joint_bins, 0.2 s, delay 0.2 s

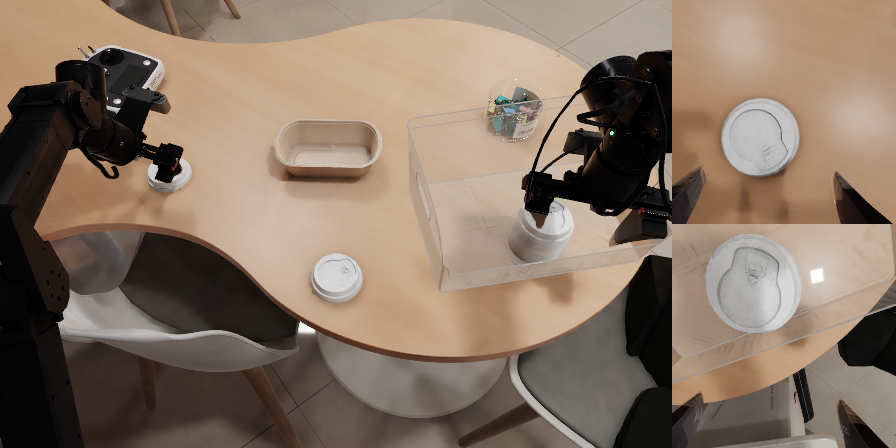R joints 4 107 103 -83 -1 19, 361 -282 145, 1 0 -100, -28 -96 0, 87. L joints 6 134 123 -52 15 28, 566 344 66, 42 -18 -89, -39 -92 0, 87. Camera 2 2 699, 56 4 -83, 1 -100 -5

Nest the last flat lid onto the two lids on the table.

128 128 128 128 128 128 255 128 130 131 127 128 127 255
